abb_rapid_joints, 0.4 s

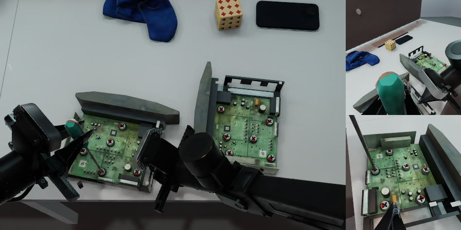R joints 54 95 40 22 -9 -10, 230 70 64, 33 77 -55, 92 -39 1, 0. L joints -12 34 37 -20 34 15, 228 156 253, 65 -71 -28, -74 -67 -2, 19. Camera 11 -2 847, 38 2 -93, 0 -100 -2
T_ROB_R: MoveAbsJ [54.1,95.0,40.2,22.3,-8.9,-10.5], vmax, fine, tool0;
T_ROB_R: g_MoveTo 0.0;
T_ROB_L: MoveAbsJ [-11.9,33.6,36.6,-20.1,33.7,14.6], vmax, fine, tool0;
T_ROB_L: g_MoveTo 19.0;

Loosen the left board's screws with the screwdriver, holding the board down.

T_ROB_R: MoveAbsJ [54.0,95.4,40.1,20.4,-8.3,-10.3], vmax, fine, tool0;
T_ROB_L: MoveAbsJ [-37.8,30.3,34.9,-19.0,-10.4,0.2], vmax, fine, tool0;
T_ROB_L: g_MoveTo 0.0;
